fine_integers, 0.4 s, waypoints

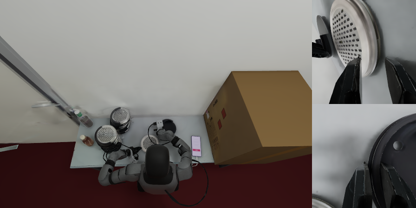R 353 -9 36, 60 11 -79, 19 -98 1, 14. L 180 141 33, 37 -69 -62, -31 54 -78, 26. Camera -81 24 1197, 50 0 -87, 1 -100 1
35305,-911,3613,-29118,-2862,-9920,1388,17976,14052,3266,-6627,25757,-12525,2647

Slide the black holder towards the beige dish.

36773,3350,4231,-30280,3315,-10505,0,18400,14320,3353,-6655,25705,-12418,2700
